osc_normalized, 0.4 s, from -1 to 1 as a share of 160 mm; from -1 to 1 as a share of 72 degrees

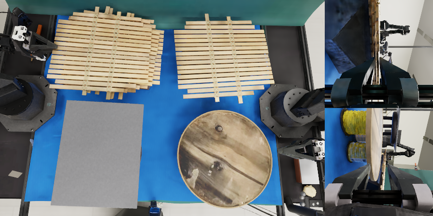R -154 -392 119, -11 99 -10, -2 10 99, 28. L 180 365 112, -4 -100 0, 0 0 100, 6. Camera -184 28 791, 23 -5 -97, 2 -100 5

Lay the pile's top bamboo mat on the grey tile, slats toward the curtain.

[0.000, 0.000, 0.000, 0.000, 0.000, 0.000, 0.09, 0.007, -0.001, 0.125, -0.010, -0.003, 0.003, 1.00]
